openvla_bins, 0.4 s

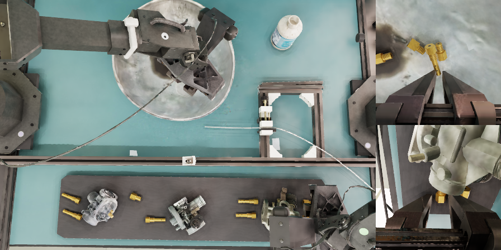R 275 206 736, 2 17 99, 1 -99 17, 20. L 9 -100 782, 6 21 98, 78 60 -17, 7. Camera 793, 0 -18 -98

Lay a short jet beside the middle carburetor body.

126 90 87 125 125 107 74 114 144 80 128 130 141 0
